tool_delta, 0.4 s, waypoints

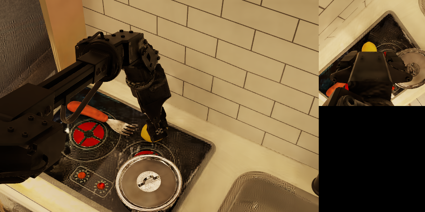R -9 532 423, 19 98 4, 32 -3 -95, 51. Camera 591, 0 76 65, 100 0 0

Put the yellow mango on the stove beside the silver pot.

R509500467503500500501
